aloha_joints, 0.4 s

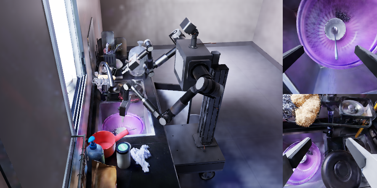R joints 143 -94 -114 -116 -6 125 25, 506 -182 494, 73 -7 -68, -10 -99 0, 57. L joints -117 -104 132 -89 -7 113 -27, 522 118 245, 9 -5 -99, -32 -95 2, 82. Camera 538 1624 1491, -8 -82 -56, -100 10 0
[-2.048, -1.821, 2.297, -1.559, -0.122, 1.971, -0.476, 1.00, 2.493, -1.641, -1.990, -2.031, -0.113, 2.176, 0.436, 0.70]

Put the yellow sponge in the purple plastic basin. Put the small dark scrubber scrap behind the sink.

[-2.119, -1.846, 2.432, -1.201, -0.186, 1.595, -0.423, 1.00, 2.527, -1.698, -2.206, -1.958, -0.271, 2.027, 0.598, 0.68]
